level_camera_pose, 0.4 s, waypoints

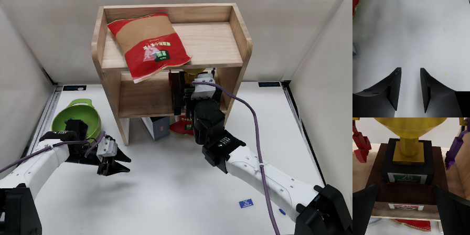R 64 552 465, -12 7 99, 99 -2 12, 88. L -152 697 286, 94 34 3, 4 -1 -100, 29. Camera 831, 1 83 56, 100 -2 0
R516638366488507599599498512088 L462674322594534503504499400029

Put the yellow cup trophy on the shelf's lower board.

R518636355489506599599499511089 L462674321594534503504499400030
